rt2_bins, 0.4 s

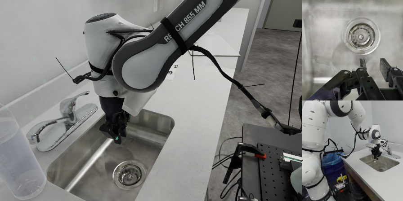R 585 117 29, -5 2 -100, 3 100 2, 29. Camera 347 478 460, 29 -77 -57, -93 -36 0

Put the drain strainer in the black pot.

0 127 128 64 129 128 128 169
